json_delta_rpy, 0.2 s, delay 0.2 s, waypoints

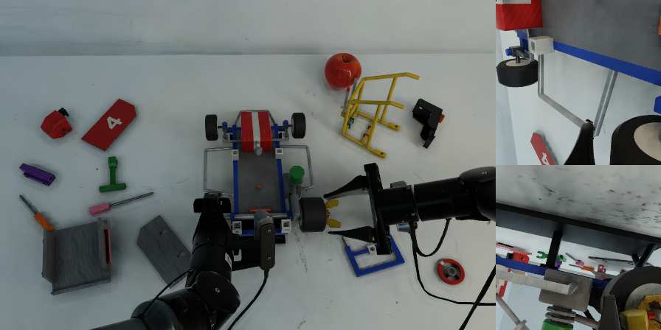R 384 -125 68, 8 87 -49, -97 -4 -24, 55. L 382 74 65, 79 3 -61, -61 -2 -79, 69. Camera 97 23 684, 53 0 -85, -1 -100 0

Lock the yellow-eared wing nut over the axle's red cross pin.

{"right": {"position": {"x": 0.0, "y": 0.4, "z": 2.9}, "rotation": {"roll": 0.7, "pitch": -3.0, "yaw": -0.3}, "grip": 0.41}, "left": {"position": {"x": -0.6, "y": 0.7, "z": -0.7}, "rotation": {"roll": -0.3, "pitch": -0.4, "yaw": 0.2}}}
